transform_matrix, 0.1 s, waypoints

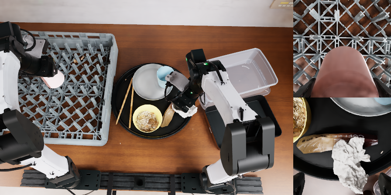R 295 -152 121, 5 22 -97, 83 -56 -8, 83. L 360 353 205, 31 -5 -95, 1 -100 6, 63. Camera -47 -32 912, 40 2 -92, 3 -100 -1
right matrix: 0.561 0.826 0.052 0.295 0.801 -0.558 0.217 -0.152 0.208 -0.080 -0.975 0.121; gripper: 0.083
left matrix: 0.950 0.012 0.313 0.360 0.029 -0.998 -0.051 0.353 0.311 0.057 -0.949 0.205; gripper: 0.063

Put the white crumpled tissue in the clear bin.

right matrix: 0.540 0.837 0.090 0.294 0.819 -0.547 0.172 -0.160 0.193 -0.019 -0.981 0.117; gripper: 0.082
left matrix: 0.951 0.011 0.308 0.353 0.016 -1.000 -0.014 0.359 0.307 0.018 -0.951 0.196; gripper: 0.046
